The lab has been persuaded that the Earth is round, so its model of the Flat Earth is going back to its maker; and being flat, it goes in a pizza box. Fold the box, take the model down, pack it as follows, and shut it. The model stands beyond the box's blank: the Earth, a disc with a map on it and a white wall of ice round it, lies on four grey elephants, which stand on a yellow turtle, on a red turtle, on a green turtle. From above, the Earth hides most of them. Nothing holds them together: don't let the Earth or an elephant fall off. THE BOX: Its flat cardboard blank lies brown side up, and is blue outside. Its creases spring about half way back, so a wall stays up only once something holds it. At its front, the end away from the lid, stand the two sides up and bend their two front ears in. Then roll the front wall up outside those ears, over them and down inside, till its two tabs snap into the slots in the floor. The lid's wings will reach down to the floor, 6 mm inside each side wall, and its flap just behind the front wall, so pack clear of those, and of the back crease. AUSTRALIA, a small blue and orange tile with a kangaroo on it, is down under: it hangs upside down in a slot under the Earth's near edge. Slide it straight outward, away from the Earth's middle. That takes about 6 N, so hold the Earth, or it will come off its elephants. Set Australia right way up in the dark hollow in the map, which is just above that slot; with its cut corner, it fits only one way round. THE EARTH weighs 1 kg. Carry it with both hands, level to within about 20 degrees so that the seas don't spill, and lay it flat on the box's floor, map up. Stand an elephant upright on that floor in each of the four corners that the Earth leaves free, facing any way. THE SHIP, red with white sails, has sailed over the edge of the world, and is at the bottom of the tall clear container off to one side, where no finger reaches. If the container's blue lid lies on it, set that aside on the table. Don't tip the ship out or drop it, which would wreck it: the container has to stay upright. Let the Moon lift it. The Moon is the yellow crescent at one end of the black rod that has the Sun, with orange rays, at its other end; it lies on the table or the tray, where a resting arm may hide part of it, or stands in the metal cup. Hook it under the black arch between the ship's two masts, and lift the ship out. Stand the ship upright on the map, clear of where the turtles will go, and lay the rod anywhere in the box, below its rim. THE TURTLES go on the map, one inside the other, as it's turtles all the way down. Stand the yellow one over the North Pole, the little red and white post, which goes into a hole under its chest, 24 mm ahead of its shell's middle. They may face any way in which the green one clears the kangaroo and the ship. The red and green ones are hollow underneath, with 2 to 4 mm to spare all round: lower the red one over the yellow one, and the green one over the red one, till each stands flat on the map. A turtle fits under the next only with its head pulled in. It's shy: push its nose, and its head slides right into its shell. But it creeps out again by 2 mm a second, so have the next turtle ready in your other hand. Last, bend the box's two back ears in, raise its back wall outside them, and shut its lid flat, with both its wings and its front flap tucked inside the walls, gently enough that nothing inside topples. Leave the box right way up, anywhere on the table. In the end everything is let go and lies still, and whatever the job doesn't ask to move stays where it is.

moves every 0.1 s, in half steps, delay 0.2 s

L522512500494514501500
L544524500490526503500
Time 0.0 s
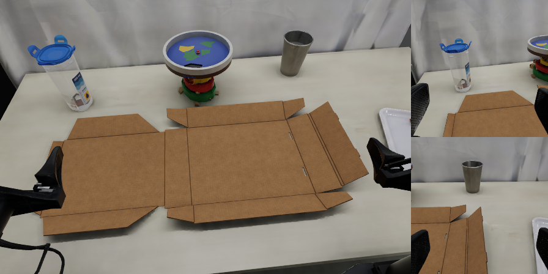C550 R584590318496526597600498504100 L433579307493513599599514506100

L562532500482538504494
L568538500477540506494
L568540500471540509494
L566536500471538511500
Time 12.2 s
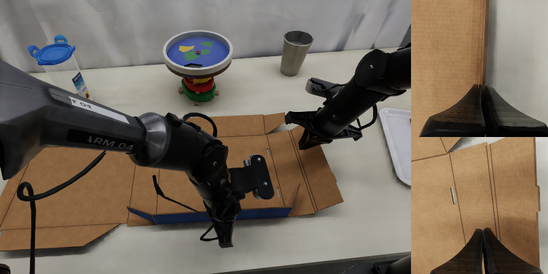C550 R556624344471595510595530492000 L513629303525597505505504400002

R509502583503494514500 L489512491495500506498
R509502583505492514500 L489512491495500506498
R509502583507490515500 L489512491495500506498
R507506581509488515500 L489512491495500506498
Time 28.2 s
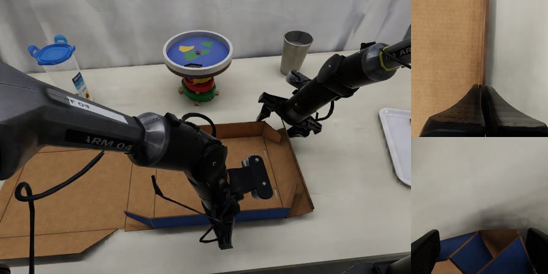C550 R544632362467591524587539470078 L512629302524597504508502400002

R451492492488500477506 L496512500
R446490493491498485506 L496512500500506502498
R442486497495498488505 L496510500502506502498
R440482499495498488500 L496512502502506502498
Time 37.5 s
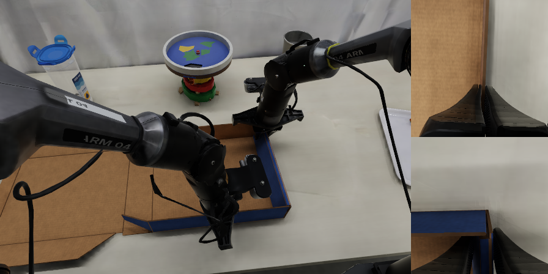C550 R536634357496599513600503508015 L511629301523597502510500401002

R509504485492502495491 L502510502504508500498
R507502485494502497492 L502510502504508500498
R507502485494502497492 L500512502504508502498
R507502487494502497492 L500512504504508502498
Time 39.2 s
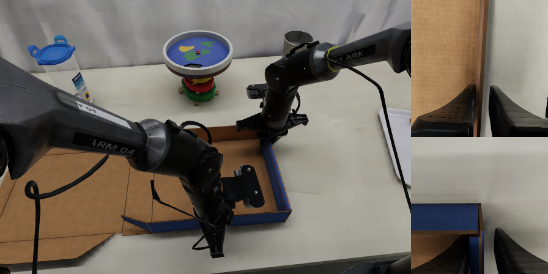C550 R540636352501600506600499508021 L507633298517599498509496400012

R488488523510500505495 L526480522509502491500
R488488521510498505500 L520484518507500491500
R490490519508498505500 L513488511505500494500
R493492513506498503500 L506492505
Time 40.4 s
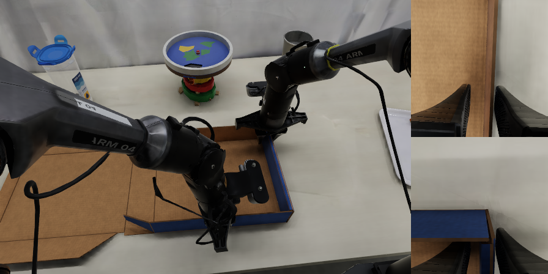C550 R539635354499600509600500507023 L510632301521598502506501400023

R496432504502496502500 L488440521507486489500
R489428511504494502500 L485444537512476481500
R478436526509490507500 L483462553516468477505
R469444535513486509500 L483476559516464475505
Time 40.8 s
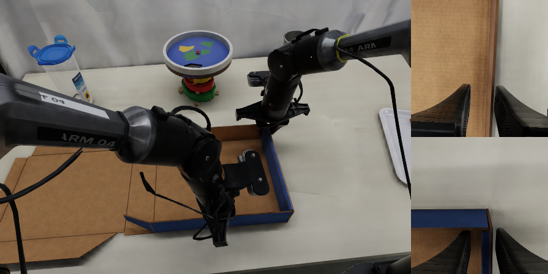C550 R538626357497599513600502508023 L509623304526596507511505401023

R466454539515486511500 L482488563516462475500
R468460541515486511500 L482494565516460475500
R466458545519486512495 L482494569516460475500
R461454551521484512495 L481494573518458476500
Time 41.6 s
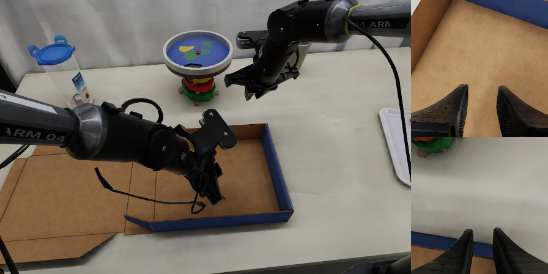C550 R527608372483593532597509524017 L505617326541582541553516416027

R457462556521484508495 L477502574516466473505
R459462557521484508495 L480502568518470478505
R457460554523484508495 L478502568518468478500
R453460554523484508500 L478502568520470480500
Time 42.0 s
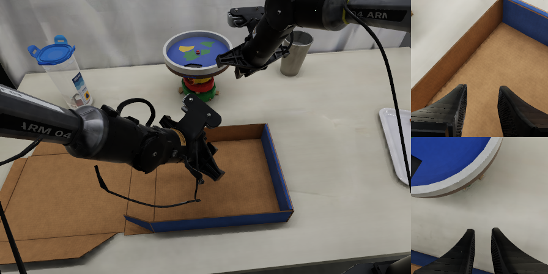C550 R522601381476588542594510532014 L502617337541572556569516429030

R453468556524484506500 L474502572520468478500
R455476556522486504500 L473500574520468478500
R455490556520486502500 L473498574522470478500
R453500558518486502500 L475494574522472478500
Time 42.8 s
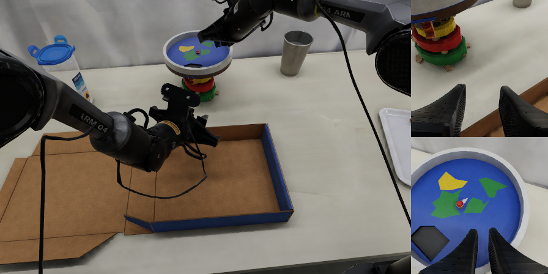C550 R509592400465574558588505547010 L496616360535546582589510456031

R469516529510492501490 L481494551520482484505
R471514530510492501500 L481494551520484484500
R476514524508494501500 L482496541517486487500
R483512513504494500500 L485496533515488489500
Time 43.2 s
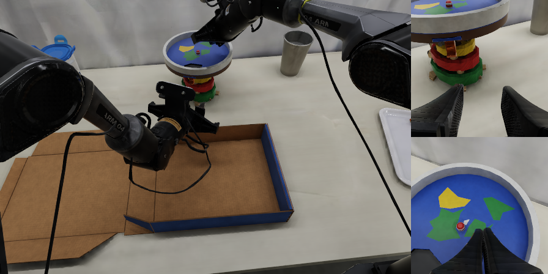C550 R504595406462570560586501552000 L494615368530533589594506466036

R488508505 L487498529513490491500
R490506501 L486498527511490491500
R492506501 L486500523511490493500
R492508501 L486500521511490493500
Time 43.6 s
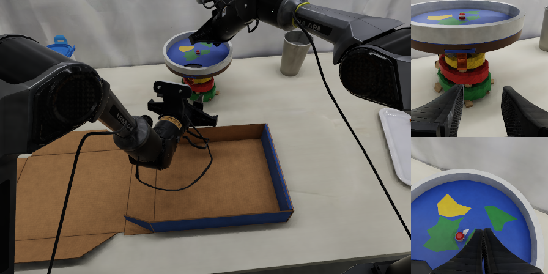C550 R503595408461569561584500553000 L493614374528524593596504471036

R492510499 L486500521511492493500
R494508499 L488500521509492493500
R496504500 L489500515506494497500
L491502509504496498500
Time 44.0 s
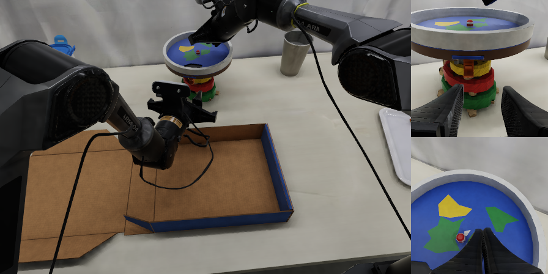C550 R502596408461569561584500554000 L492614377525519595597502474036

L491502505
L491504505
L494502503
L494502503
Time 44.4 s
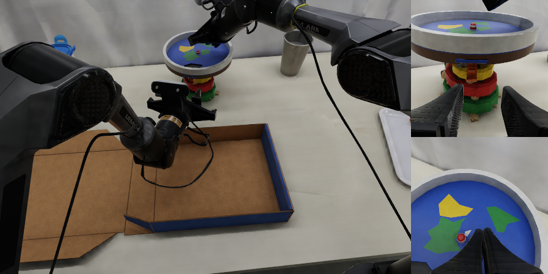C550 R502596408461569561584500554000 L491613378524517596597501475036

L494502503
L496502502
hold
hold
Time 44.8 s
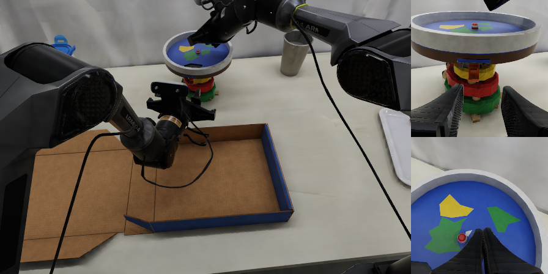C550 R502596408460569561584500554000 L491614378524516596597501476036

hold
hold
R500518500 L498500518502500498500
R500534500 L497498534504498498500
R502550502 L498498540
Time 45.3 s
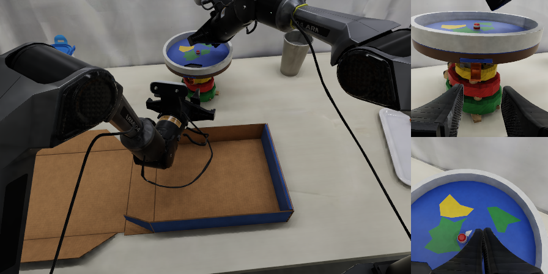C550 R502596408460568561584500554000 L491614378523516596597501476036

R506560503 L505500537
R506566501 L509504531500502502500
R506566503 L511506529
R506564503 L511508529498504504500
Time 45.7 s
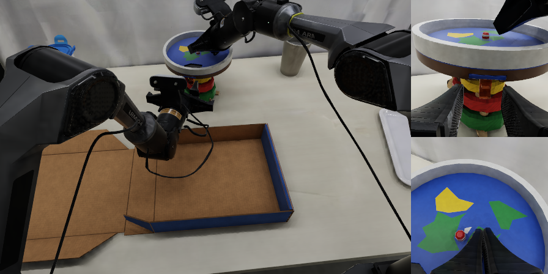C550 R501603409460568561584500555000 L490613385521512597598499479036

R508574501 L513506529498504504500
R512574495492502495500 L510506519498504504500
R515572489489502493500 L509506507498504504500
R515572485485502491500 L506504501498504504464
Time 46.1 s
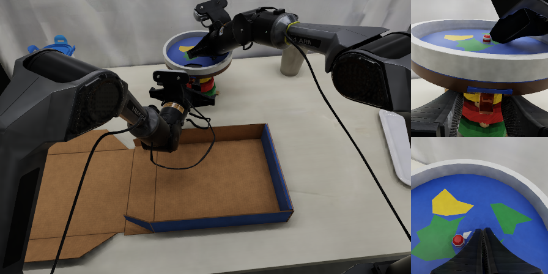C550 R500605411457563565584500555000 L491613390521512597598498479036

R518572483483502490500 L506504499498504504464
R518572483483502490500 L506502501500504504478
R518572483483502488500 L504504500498502504489
R518572483483502488500 L502502500500502504489
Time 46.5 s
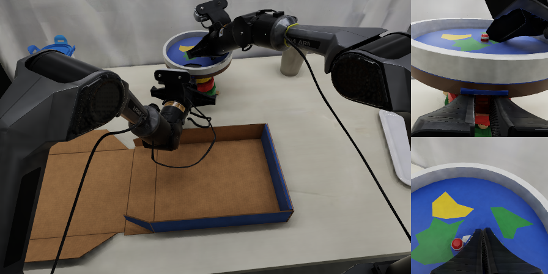C550 R500605411457561566584500555000 L491613390521512597598499479011

R518568483483502490500 L502502500498502502489
R518570483483500490500 L503504490
R516570483483500488500 L502504480
R516568483483500488500 L498504472
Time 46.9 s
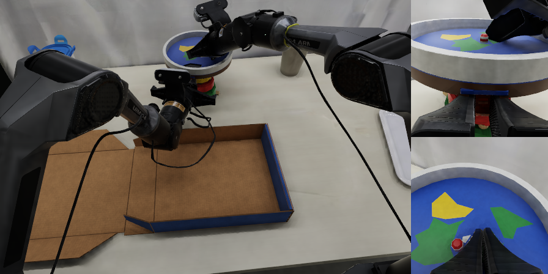C550 R500605411457561567584500554000 L491613391522513597598500478011

R516570483483500490500 L495504465
R516568483483500490500 L493504461
R514568483483500490500 L493504461
R514568481483500490500 L495504461
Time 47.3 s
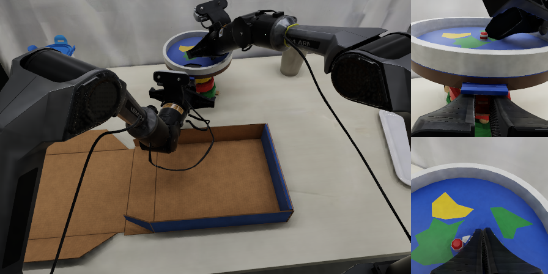C550 R500605411457561567584500554000 L491613388522513597597501478011

R514568481483500490500 L496502459
R514568481483500490500 L496504459496500500490
R516570483483500488500 L495504461494500501490
R516570483483500488500 L495502465492500501490
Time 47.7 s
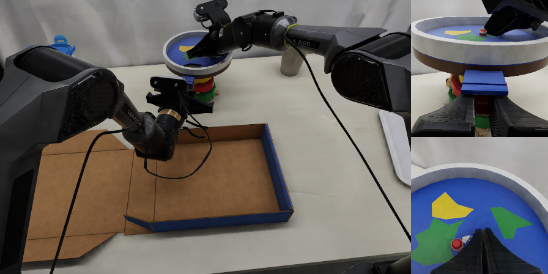C550 R500605411457561567584500554000 L490613383523513597597501477011

R516570483483500490500 L497504468492500501490
R514568481483500490500 L497504470490500501490
R514568481483500490500 L497504472490500501490
R514570481483500490500 L496498476492498499490
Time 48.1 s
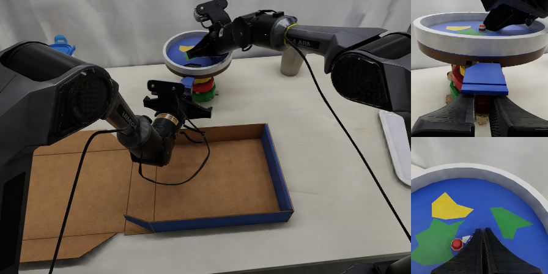C550 R500605411457561567584500554000 L489614379523517596597501477011

R516570481483500488500 L496494480
R516570481483500488500 L497494486
R516570481483500490500 L499494490
R516570481483502490500 L499494492
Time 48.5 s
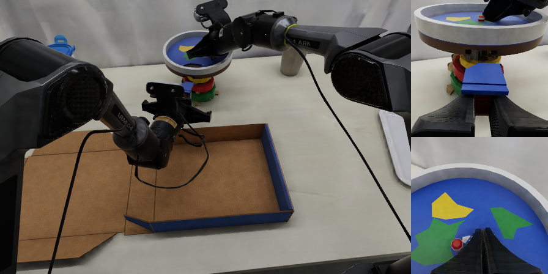C550 R500605411457561567584500554000 L488615376523522595597501476011

R516568481483500490500 L499494494
R516570481481502490500 L501494494
R516570481481500488500 L501494494
R516568481481500488500 L501494494
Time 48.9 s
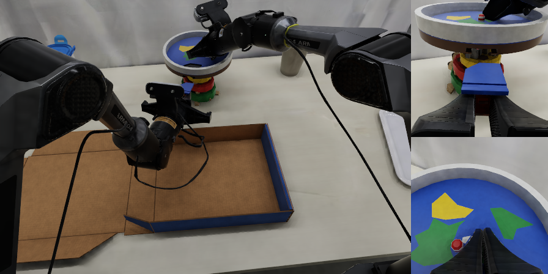C550 R500605411457561567584500554000 L488615376523522595597501477011

R516568483483500490500 L498494498
R516568483483502490500 L498494500
R514566483483500490500 L500496500
R514568481483500490500
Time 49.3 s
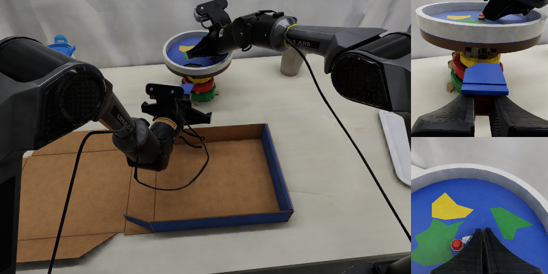C550 R500605411457561567584500554000 L488614375522522595597501477011

R516568481483500490500
R516568483483500488500
R516568481481500488500
R516568481481500488500
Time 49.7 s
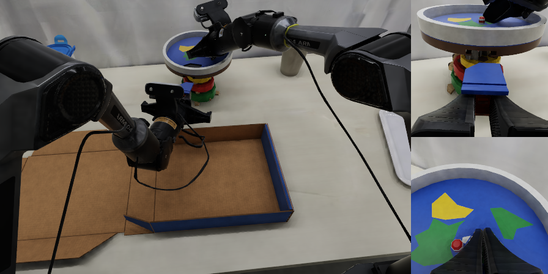C550 R500605411457561567584500554000 L488614375522521595597500477011

R516540481483502490500 L500474504497496492490
R516512481483502490500 L499448510494490479490
R516476479483500490500 L499432514491486469490
R516442481485500491500 L500430518487484465490
R518424483487506493514 L500444520483482460490
R517408487492512499506 L502458520480482458490
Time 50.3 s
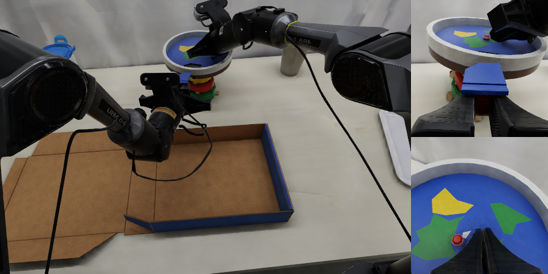C550 R501605410459566563584500554000 L488606376519521596598489483011

R525418488494524501505 L500468520476482458490
R531438485492532501500 L500472520476484458490
R536456483490540501508 L500474520476486456490
R540464483490546501506 L500478520476486456490
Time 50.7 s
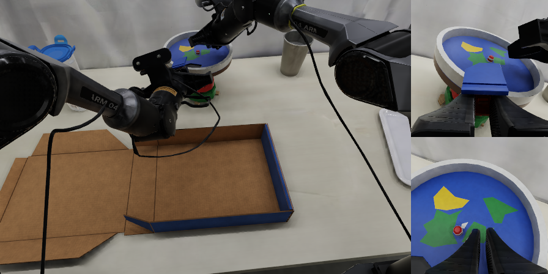C550 R504598407466573559588502548006 L487598379513527595594466496011

R542462484492548501509 L500482520476488456490
R542458484496550500506 L498484520476488456490
R542456484500548500508 L498488520476488458490
R539458485504548500505 L500490520476490458490
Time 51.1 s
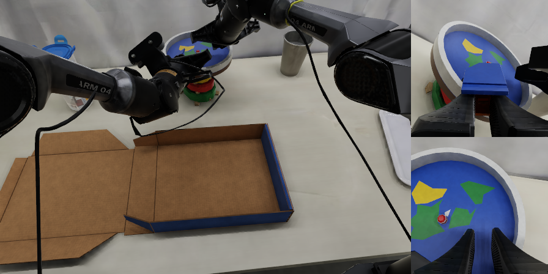C550 R510598404482579559597503525017 L488595382513536592583445510011

R539458485506546501507 L500490518476492458490
R539460485508548499505 L500490518476492456490
R529462491508534501500 L502488518478492456490
R518462496508518501500 L502488518478492454490
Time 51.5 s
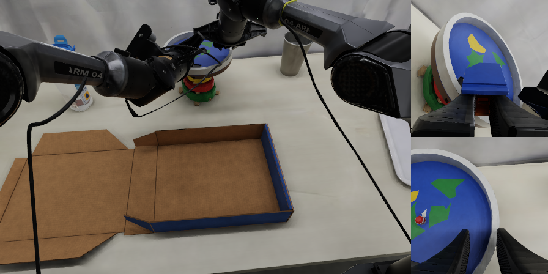C550 R516596401500580561600500500026 L488594384516544588566429524011

R510466501508506503500 L502488518478492454490
R506468503506502503500 L502490518476494454490
R506468501506502503500 L502490518476496458490
R506468503506502501500 L502492518475496460490
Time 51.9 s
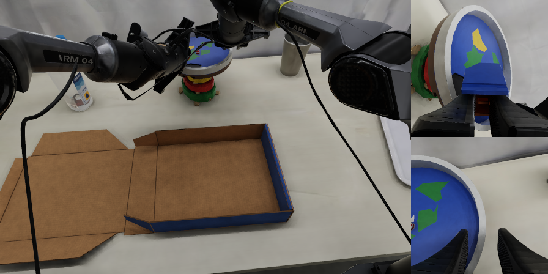C550 R518596400506579561599500490027 L488592387522550584544418537012

R504472502506502501500 L503496516475496460490
R504482502 L503500516473496459490
R502490500 L503502516474496457490
R500494500 L505502516474496457490
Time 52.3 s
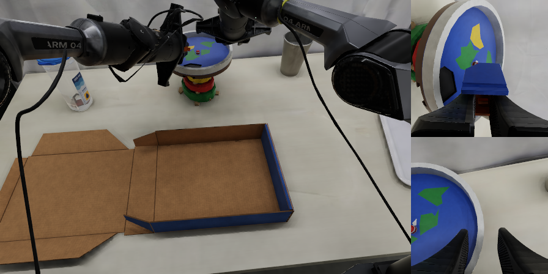C550 R518592401507577563599500489027 L488590390531554578521416550012

L505500516474498457490
L505500516471498459490
L505502516471500459490
L505502514471500459490
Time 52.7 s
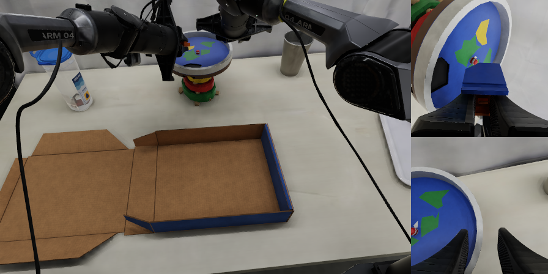C550 R519591401507577564599501489027 L488589393542556572496422563012

L503506512471502459490
L505506512472502457490
L505504514472502455490
L507504515474504456490
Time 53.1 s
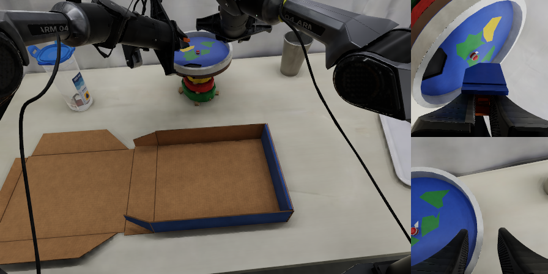C550 R519591401507577564599501489027 L488589395551556565480434572012

L505502512474506454490
L505502510474506454490
L505500510476508454490
L507498513476508452490
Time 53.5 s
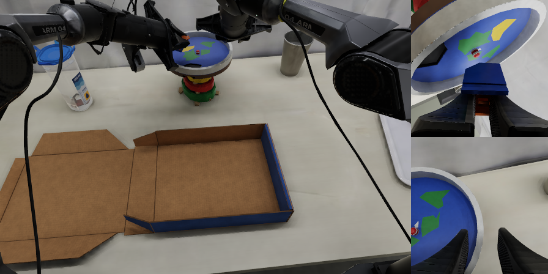C550 R519591401507577564599501489027 L488590398563551559465452580012

L505496512478510452490
L505496510478512450490
L503494508480514450490
L503492508484516450490
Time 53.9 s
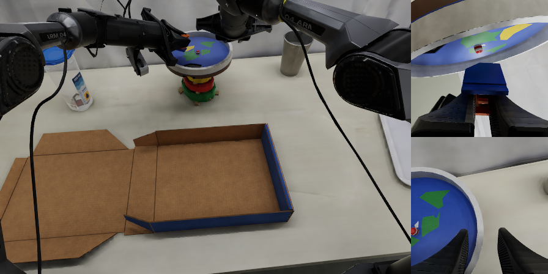C550 R519591401507577564599501489027 L488591401575541552456473586012

L505496507486514455490
L505502507490514459490
L510508503494512473490
L510510499497510484490
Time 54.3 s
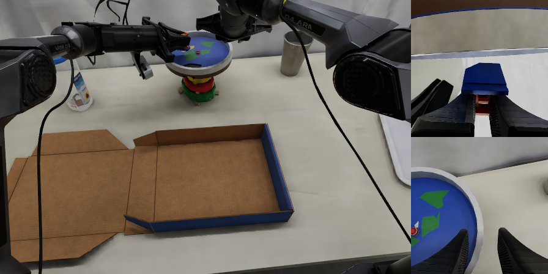C550 R519591401507577564599501489027 L489592403585526545455492589012

L510510497501506492490
L508504497503506494490
L506504497503506494490
L508508497502506496490
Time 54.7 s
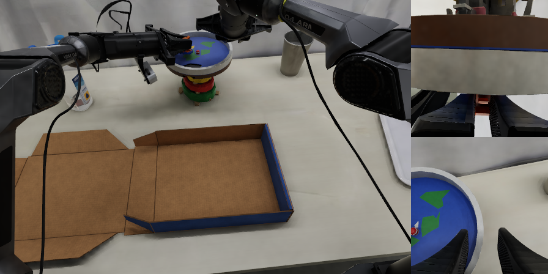C550 R519591401507577564599501489027 L489595404588521543456499590012

L510508497504506496490
L510508497504506496490
L510504497504506496490
L509498495504506496490
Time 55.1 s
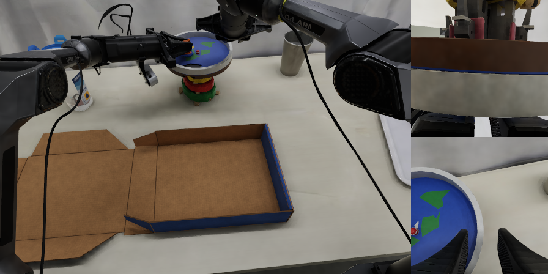C550 R519591401507577564599501489027 L490598405588521543456500590012

L507496495504506496519
L507496495504506496519
L507496495502506496515
L507496495502506496500
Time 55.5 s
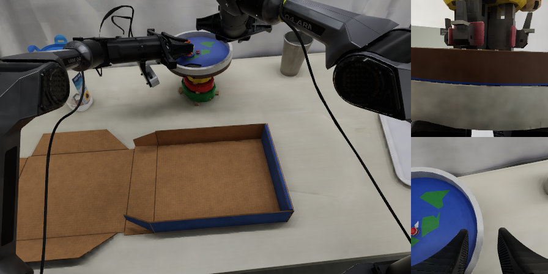C550 R519591401507577564599501489027 L490598405588520543456499590021

L505496494502504498500
L505496494
L502498496
hold
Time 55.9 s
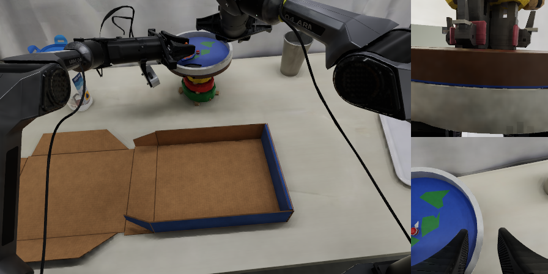C550 R519591401507577564599501489027 L491598404589519542457499591029

hold
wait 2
L479486492
L459470484
L446454477502500502500
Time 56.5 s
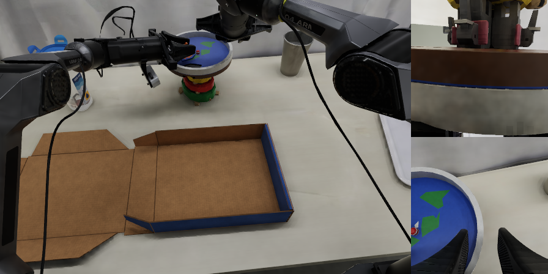C550 R519591401507577564599501489027 L491598404589519541458499591029

L436448478506500505500
L451460486515504517500
L468474493524508528500
L484488499529510537500
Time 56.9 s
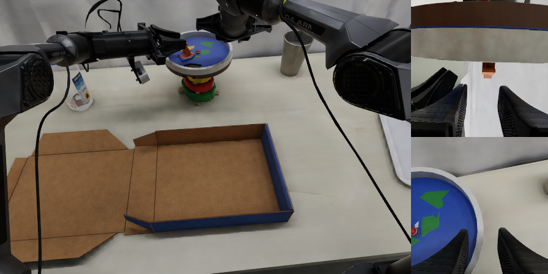C550 R519591401507577564599501489027 L484591401589518541459498591029

L492490501532510541500
L491492505534510541500
L491494509534508543500
L491496511534510543500
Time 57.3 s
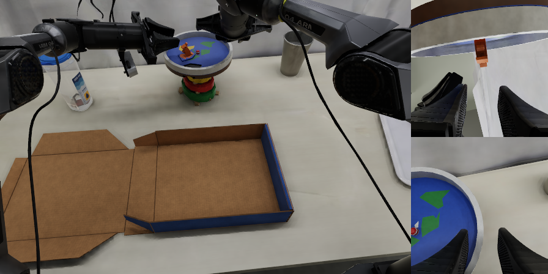C550 R519591401507577564599501489027 L482589400588528539467479592029

L491498511532508543500
L489498511532510543500
L489498511532510543500
L489496513534510543500
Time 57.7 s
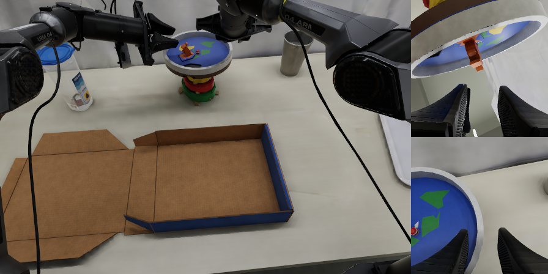C550 R519591401507577564599501489027 L481589400584540537480458589029

L487496513534510543500
L487496515534510543500
L487494515534510543500
L484494517534510543500
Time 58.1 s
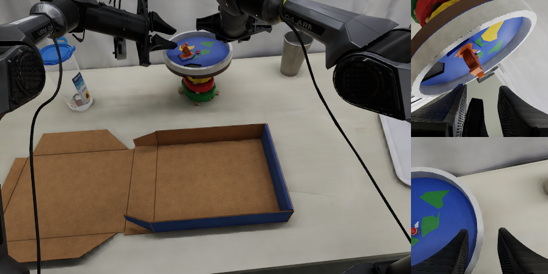C550 R519591401507577564599501489027 L481590400578551537498443582029

L484492517534510543500
L484492517532512545500
L484492517532512545500
L484490517532514545500
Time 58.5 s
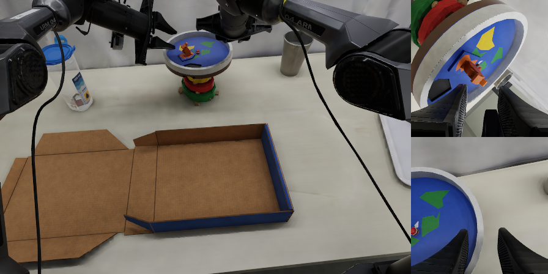C550 R519591401507577564599501489027 L480591400569561539519433572029

L484490519534514543500
L484488519534514543500
L484486521534514543500
L482486519532514543500
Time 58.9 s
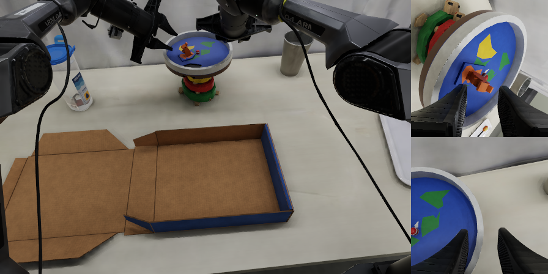C550 R519591401507577564599501489027 L479592401559570541541431560029

L482486519530516543500
L482486520530516545500
L484484521532518545500
L484482521532518545500
